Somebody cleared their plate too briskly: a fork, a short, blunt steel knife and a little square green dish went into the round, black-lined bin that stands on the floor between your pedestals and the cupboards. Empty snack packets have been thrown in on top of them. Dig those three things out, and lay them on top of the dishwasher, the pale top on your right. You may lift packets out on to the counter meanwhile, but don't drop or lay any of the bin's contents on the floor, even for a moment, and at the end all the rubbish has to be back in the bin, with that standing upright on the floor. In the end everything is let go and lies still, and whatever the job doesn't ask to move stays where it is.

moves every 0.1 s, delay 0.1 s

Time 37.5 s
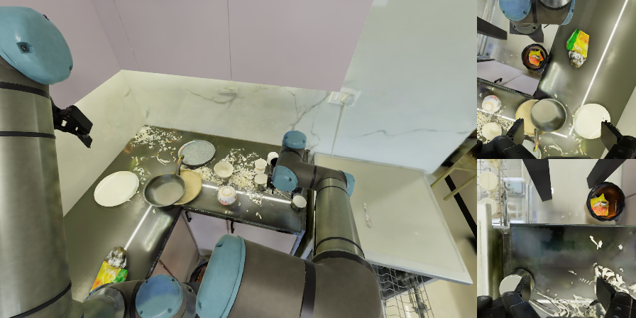C547 R538696373500600500403500524076 L397588342496599512401497491088

R412498473500499500500
R414499466
R416499463
R417500460
R417500460
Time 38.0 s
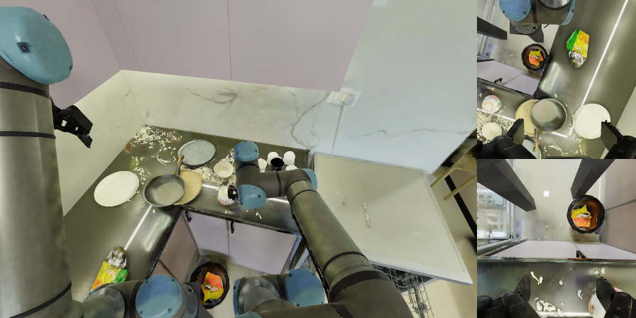C547 R499695359500600500403500524076 L397588342496599512401497491088

R417503461
R417506461
R423523463
R427537465
R444561473500499500500
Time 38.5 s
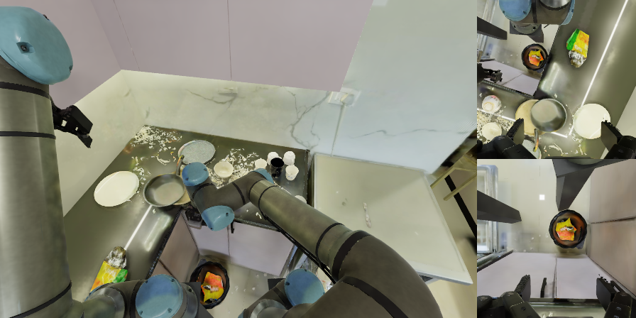C547 R463700342500600500403500524076 L397588342496599512401497491088

R458574479
R479587488
R489589493
R498592497
R499592498
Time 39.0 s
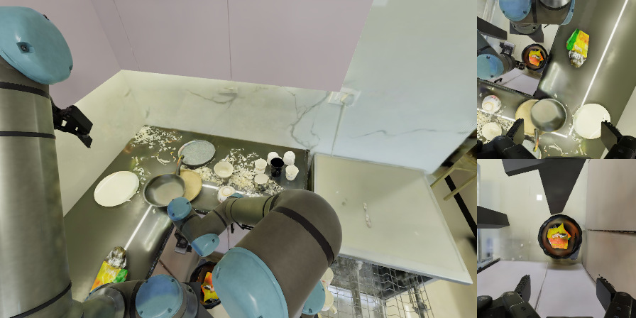C547 R448735335500600500403500523076 L397588342496599512401497491088

R500593498
R500592499
R500592498
R500591499500499500500
R500592499
